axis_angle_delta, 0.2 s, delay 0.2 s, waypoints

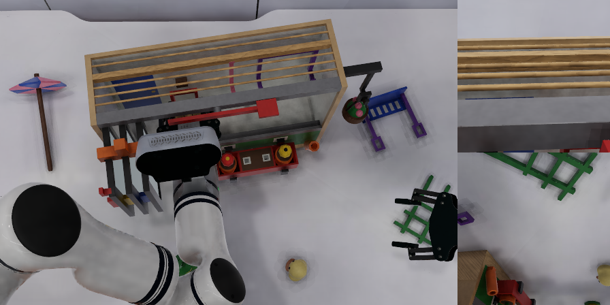R 272 -244 142, 21 73 -65, -98 13 -17, 53. L 451 67 139, 85 12 -51, 13 -99 0, 39. Camera 156 4 868, 30 0 -96, -1 -100 0

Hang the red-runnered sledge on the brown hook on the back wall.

right position: 0.0 0.0 0.0; rotation: -0.61 -0.54 -0.58 0.1; gripper: 5.4
left position: 0.5 0.4 -0.1; rotation: -0.33 -0.27 0.91 1.1; gripper: 2.8
